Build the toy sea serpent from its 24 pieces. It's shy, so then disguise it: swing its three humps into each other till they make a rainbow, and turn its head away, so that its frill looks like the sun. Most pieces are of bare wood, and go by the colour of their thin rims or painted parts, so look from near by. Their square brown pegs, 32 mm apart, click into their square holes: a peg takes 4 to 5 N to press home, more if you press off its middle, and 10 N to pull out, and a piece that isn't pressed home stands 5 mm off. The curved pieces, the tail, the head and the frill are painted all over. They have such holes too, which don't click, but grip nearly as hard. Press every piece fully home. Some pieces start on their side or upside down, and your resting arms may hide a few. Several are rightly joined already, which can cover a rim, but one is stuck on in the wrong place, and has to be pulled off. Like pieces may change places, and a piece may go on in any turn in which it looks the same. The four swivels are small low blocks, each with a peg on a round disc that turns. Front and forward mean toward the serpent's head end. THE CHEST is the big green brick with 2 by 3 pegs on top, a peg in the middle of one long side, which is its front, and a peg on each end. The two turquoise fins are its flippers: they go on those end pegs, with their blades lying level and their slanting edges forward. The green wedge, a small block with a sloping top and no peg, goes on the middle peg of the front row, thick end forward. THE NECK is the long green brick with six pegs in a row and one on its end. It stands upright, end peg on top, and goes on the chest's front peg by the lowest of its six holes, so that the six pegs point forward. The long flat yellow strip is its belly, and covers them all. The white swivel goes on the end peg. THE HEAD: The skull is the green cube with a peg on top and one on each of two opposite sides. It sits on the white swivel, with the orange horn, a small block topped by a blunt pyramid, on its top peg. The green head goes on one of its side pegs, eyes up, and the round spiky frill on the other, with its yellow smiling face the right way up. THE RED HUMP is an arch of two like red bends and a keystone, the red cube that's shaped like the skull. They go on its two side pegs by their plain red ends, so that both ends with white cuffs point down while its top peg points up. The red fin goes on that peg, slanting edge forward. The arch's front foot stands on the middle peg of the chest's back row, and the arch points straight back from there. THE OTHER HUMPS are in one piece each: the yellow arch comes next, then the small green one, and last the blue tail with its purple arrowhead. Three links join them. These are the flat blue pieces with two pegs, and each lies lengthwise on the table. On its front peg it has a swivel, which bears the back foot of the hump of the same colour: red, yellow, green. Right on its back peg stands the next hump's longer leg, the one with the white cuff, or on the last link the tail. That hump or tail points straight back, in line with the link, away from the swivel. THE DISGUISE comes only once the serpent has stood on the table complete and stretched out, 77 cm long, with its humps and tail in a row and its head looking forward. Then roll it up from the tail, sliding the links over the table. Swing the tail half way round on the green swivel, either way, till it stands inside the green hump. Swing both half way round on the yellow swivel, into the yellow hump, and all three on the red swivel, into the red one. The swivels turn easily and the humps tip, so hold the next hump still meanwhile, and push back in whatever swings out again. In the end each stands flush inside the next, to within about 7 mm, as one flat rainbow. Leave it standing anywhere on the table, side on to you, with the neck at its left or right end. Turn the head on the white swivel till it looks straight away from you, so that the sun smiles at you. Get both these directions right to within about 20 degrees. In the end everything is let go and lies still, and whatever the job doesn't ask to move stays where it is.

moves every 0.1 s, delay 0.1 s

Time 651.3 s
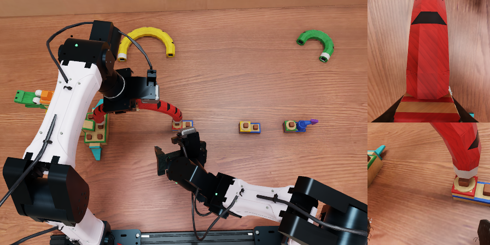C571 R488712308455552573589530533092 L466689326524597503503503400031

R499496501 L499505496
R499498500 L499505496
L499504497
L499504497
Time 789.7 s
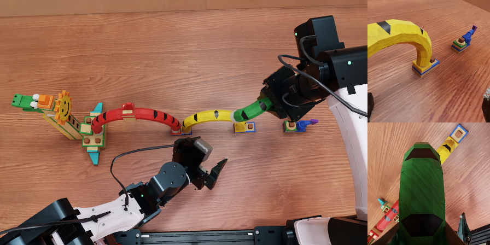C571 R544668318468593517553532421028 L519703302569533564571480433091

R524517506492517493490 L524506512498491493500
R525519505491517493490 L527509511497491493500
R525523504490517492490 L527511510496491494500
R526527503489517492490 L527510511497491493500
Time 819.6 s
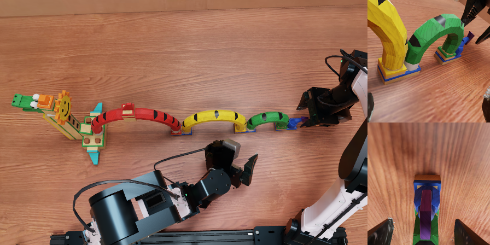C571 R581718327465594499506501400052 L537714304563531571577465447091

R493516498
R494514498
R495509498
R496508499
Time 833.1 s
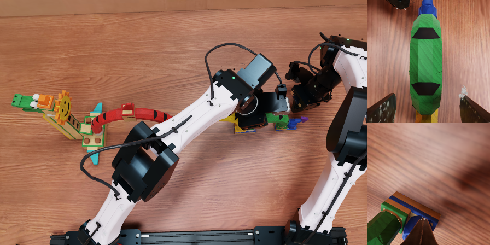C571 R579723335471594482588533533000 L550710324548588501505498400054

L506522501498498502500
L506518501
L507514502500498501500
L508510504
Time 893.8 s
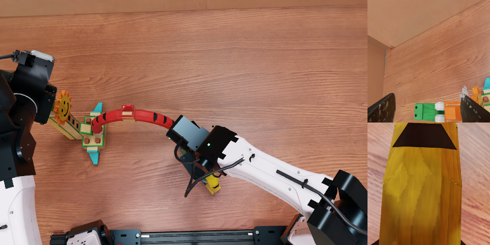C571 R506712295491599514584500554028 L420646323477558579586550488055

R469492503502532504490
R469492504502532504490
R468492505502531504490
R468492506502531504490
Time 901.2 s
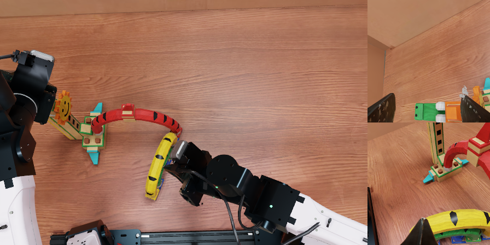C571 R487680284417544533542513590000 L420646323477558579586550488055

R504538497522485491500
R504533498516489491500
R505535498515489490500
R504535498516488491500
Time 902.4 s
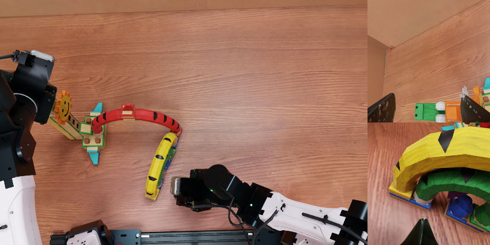C571 R491716280421557521506473596000 L420646323477558579586550488055

R500519500505494495500
R493511504505495498500
R489508505504496500500
R487502505504496501500
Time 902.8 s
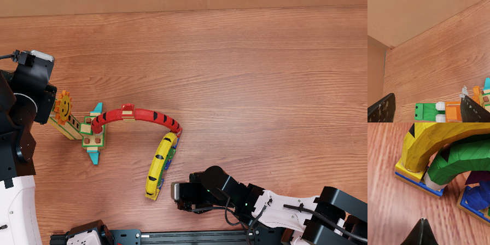C571 R492724279424561519500470595000 L420646323477558579586550488055

R486498506504497502500
R484494507504497503500
R482493508504497503500
R483493507504497503500
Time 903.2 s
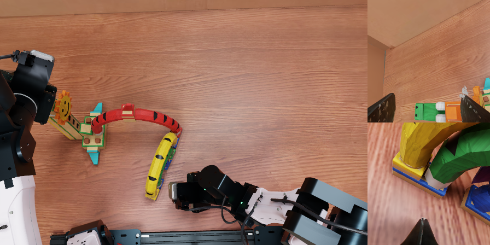C571 R490727280424562519499470595000 L420646323477558579586550488055

R487493504504497503500
R491494502503498502500
R492494502503498502500
R493493503503498502500
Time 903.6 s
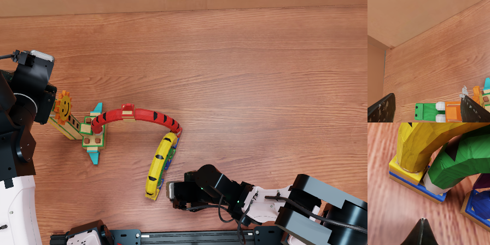C571 R489727280424562519498469595000 L420646323477558579586550488055

R493493503503498502500
R493493503503498502500
R493493503503498502500
R493493503503498502500
R493493503503498502500
R493493503503498502500
R493493503502499502500
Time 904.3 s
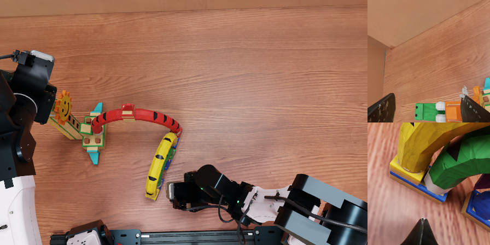C571 R489727280424562519497468595000 L420646323477558579586550488055

R494494502
R497496501
R498497501
R498497501
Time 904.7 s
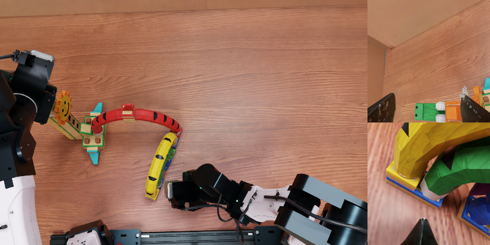C571 R488726281423561519497467594000 L420646323477558579586550488055

R498497501
R498497501
R498497501
R498498500
R499498500
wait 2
R489500502501500501500
R480501504
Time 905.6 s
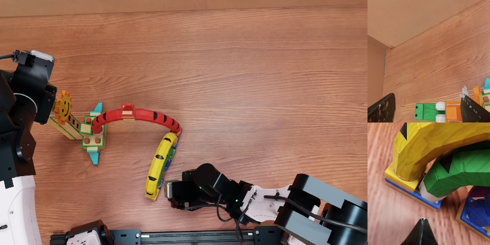C571 R487726281422560519497467594000 L420646323477558579586550488055

R480502505
R488503505
R484503507499509503500
R474502510499515505500
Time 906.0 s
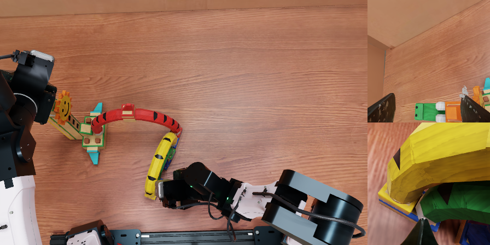C571 R480726282421558518496465594000 L420646323477558579586550488055

R469503515497521506500
R470502520496525507500
R473502527496528507500
R475502529496528507500
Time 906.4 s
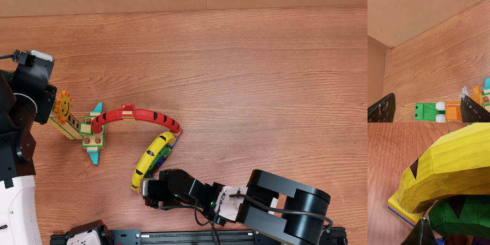C571 R469726284420553528511466594000 L420646323477558579586550488055

R478503531496528508500
R480504533496529508500
R483505535496529508500
R486505536497528507500
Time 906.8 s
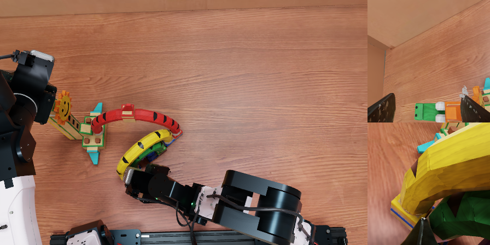C571 R459725291424547545535471589000 L420646323477558579586550488055

R489506538497528507500
R492507539497528507500
R499507528497521505500
R503508527497520504500
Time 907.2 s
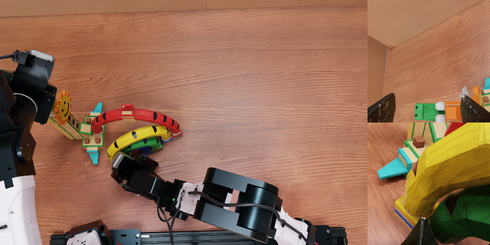C571 R452725301432542560556476579000 L420646323477558579586550488055

R504508527498519503500
R503508528498519504500
R505509521499515502500
R507509520498514502500
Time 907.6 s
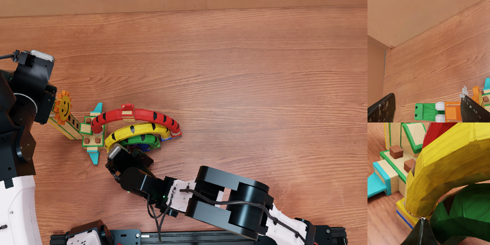C571 R449725306439540568567480572000 L420646323477558579586550488055

R508509520498513502500
R508509520498513502500
R509509520499512501500
R510510520499512501500
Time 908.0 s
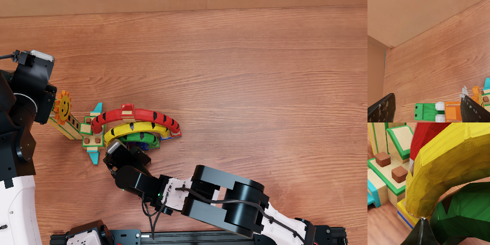C571 R448725309443539572573483567000 L420646323477558579586550488055

R510510520499512501500
R510510518499511500500
R513511515499509499500
R515511512499508499500
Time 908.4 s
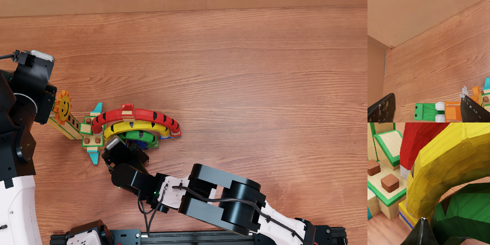C571 R447725312446538575577485562000 L420646323477558579586550488055

R515511511499507498500
R515511511499507498500
R514511511499507498500
R514511511499507498500
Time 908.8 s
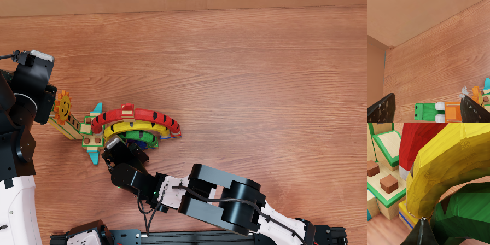C571 R447725312446538575577486562000 L420646323477558579586550488055

R514511511499507498500
R515511511499507498500
R514511511500507497500
R514511511500507497500
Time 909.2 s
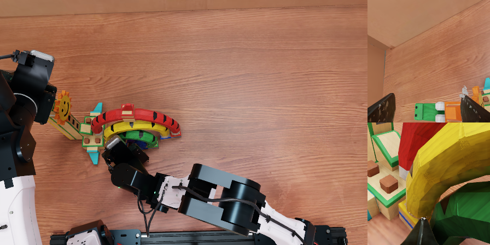C571 R447725312446538575577486562000 L420646323477558579586550488055

R514511511500507497500
R514511511500507497500
R514511511500507497500
R514511511500507498500
R514510510500506498500
R513510509500505497500
R512509509500505498500
R512508508500505498500
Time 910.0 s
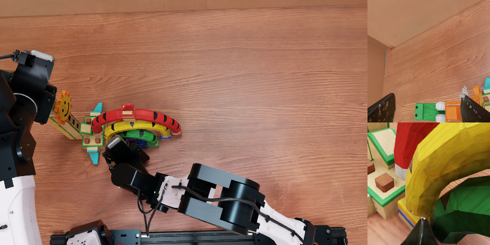C571 R448725313447538576578486561000 L420646323477558579586550488055

R512508508500505498500
R512508508500505498500
R512508508500504498500
R512508508500504498500
R511508507500504497500
R510507505500504498500
R509506504500503498500
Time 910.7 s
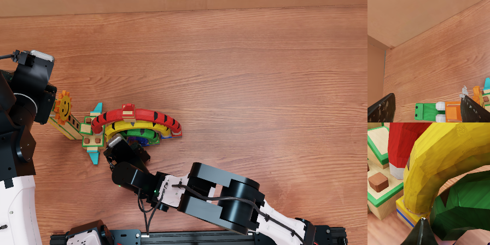C571 R448726313448538577579486560000 L420646323477558579586550488055

R509506504500503498500
R508506504500503498500
R508506504500503498500
R508506504500503498500
R508506504500503498500
R508506504500503498500
R508505504500502498500
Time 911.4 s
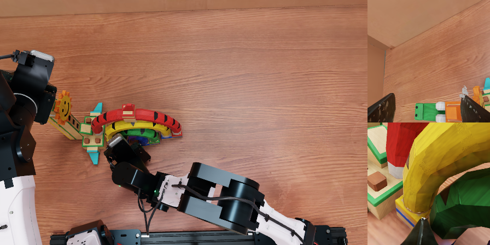C571 R449726314449538577579486559000 L420646323477558579586550488055

R507504503
R505503502
R503503500
R502503498
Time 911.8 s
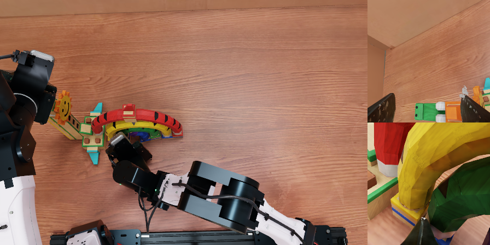C571 R450726315451538578580485558000 L420646323477558579586550488055

R502503498
R502503498
R502503498
R502503498
R502503498
R502503498
R501502501
R499500503499498501500
R497498505499497502500
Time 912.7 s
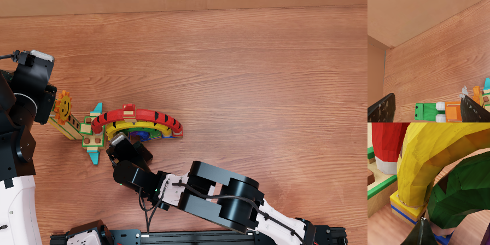C571 R450727315451539578580485558000 L420646323477558579586550488055

R497498506499497502500
R497498506499496501500
R496497503500496501500
R495497501500496501500
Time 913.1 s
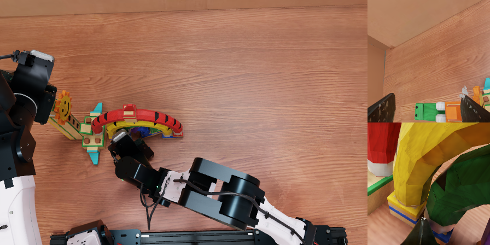C571 R451727317451539578580486558000 L420646323477558579586550488055

R495497499500497501500
R495497498500497501500
R495497498500497501500
R495497498500497501500
R495497498500497501500
R495497498500497501500
R495497498
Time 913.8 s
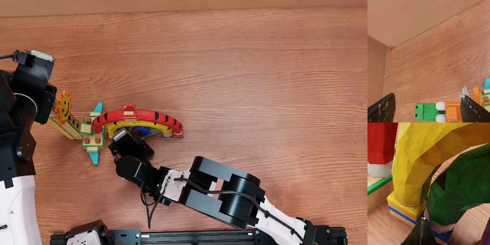C571 R451727318450539577580486559000 L420646323477558579586550488055

R495497498
R495497498
R496497498
R496497498
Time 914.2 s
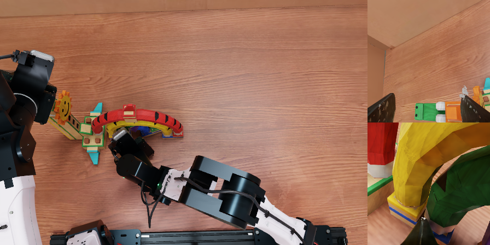C571 R451727318449539577579486559000 L420646323477558579586550488055

R503493489
R510488481
R511485477
R504472477502499504500
R506471478501498505500
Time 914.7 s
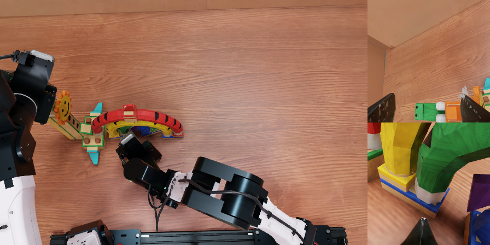C571 R457730314452543576579483559000 L420646323477558579586550488055

R512471481500498506500
R517470486500498508500
R517470487500498509500
R518473490499496509500
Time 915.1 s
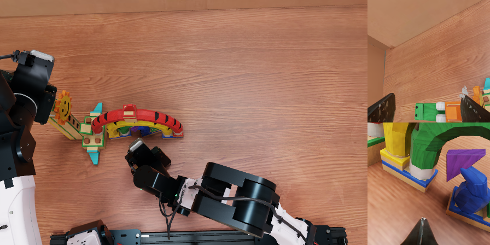C571 R465728310451543576578483560000 L420646323477558579586550488055

R520476494498496508500
R522478498498496508500
R521478497498495508500
R520479496498494508500
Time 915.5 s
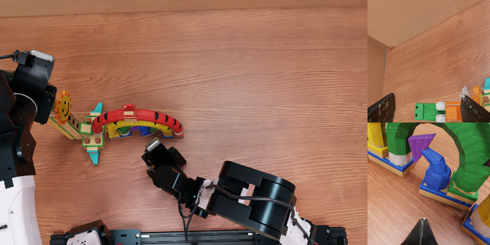C571 R477726310449543575579487561000 L420646323477558579586550488055

R519479496498493507500
R518480496499493507500
R518480496499493507500
R519482496499492506500
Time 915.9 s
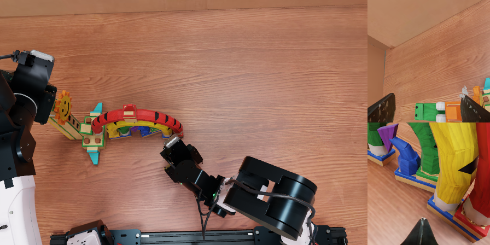C571 R487725310447544573578491562000 L420646323477558579586550488055

R519482496499492506500
R518481496499492507500
R515482495500492506500
R506483494501492506500
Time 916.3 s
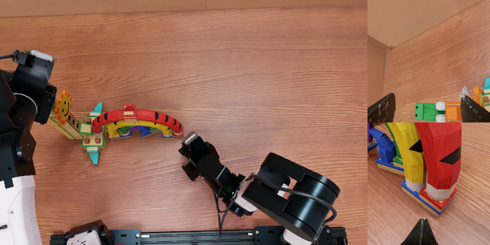C571 R498724311445545570577495563000 L420646323477558579586550488055

R499489498500492505500
R495493501500493504500
R494493501500494504500
R492495502500494503500
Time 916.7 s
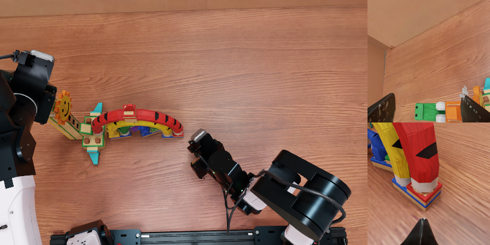C571 R501723312443545569576498565000 L420646323477558579586550488055

R492497503500494503500
R492496505500494503500
R487490507502495504500
R481484508504495505500
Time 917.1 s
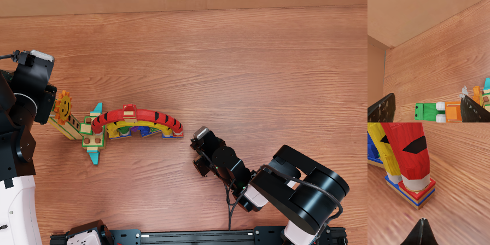C571 R503725314442546567575499566000 L420646323477558579586550488055

R480483507504495505500
R482484505504496505500
R485486503503496504500
R486487503503496504500
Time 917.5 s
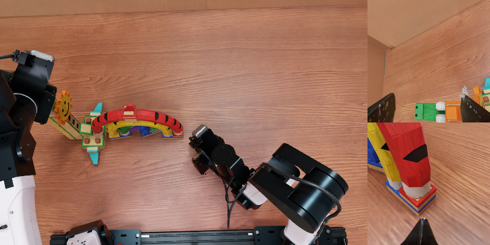C571 R502724315441544567575499566000 L420646323477558579586550488055

R486487503503496504500
R487487503502497504500
R487488503502497504500
R487487503503497504500
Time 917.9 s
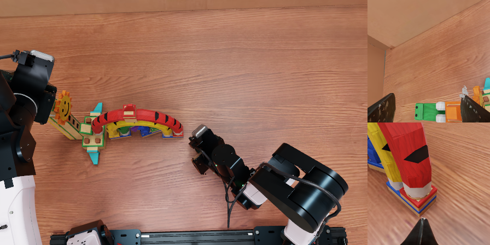C571 R501724315440544567574499567000 L420646323477558579586550488055

R487487503503497504500
R487488503502497504500
R487488503502497504500
R487488503502497504500
R487488503502497504500
R487488503502497503500
R487488503502497504500
R489489502502497503500
R490491501502498503500
R491491501502498503500
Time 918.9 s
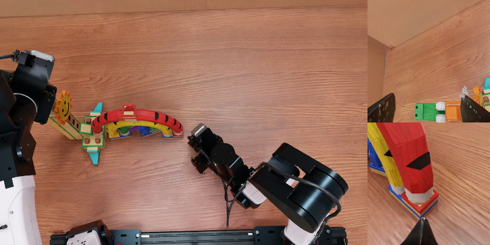C571 R500723315439543567574500567000 L420646323477558579586550488055

R491491501502498503500
R491491501502498502500
R491492501501498502500
R491491501502498502500
R491491501502498503500
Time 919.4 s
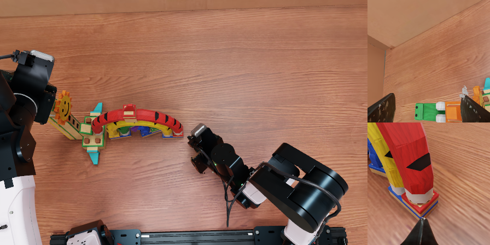C571 R500723315439543567574500567000 L420646323477558579586550488055

R491491501502498503500
R491491501502498503500
R491492501501498502500
R491492501501498502500
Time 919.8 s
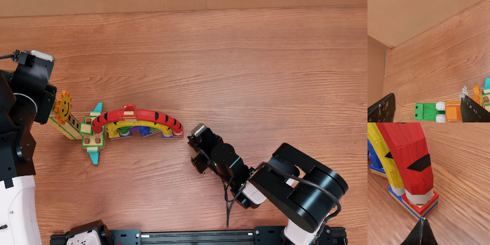C571 R500723315439543567574500567000 L420646323477558579586550488055

R488493503501499501500
R485494505501499500500
R483493508
R483492509501499501500
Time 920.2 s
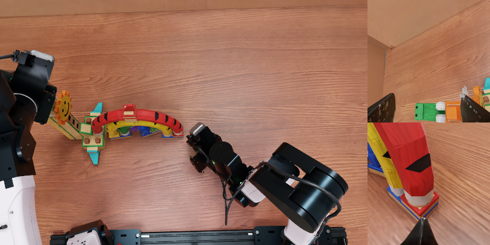C571 R499723317440544566574500567000 L420646323477558579586550488055

R485493509500499500500
R487492509
R489491507
R490490507
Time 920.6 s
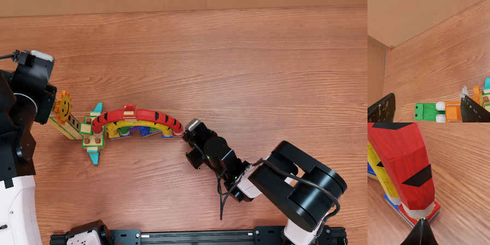C571 R497723319440546566574500567000 L420646323477558579586550488055

R491492508501499501500
R491492507
R491491507
R490490508
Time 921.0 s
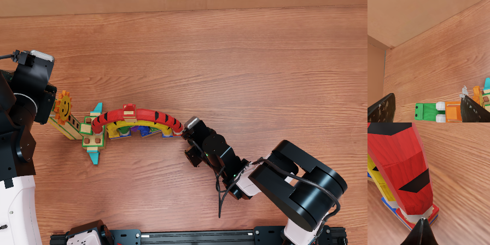C571 R497724320441547566574499567000 L420646323477558579586550488055

R490490507
R491490506
R491491504
R491491504
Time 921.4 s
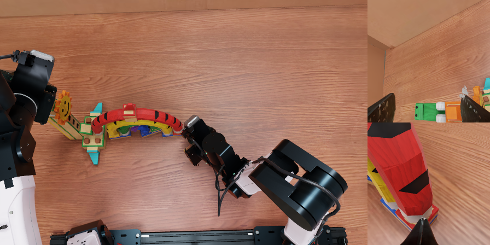C571 R497723321442547566575499566000 L420646323477558579586550488055

R491491504
R491491504
R491491504
R491492503
R493493502
R495495500
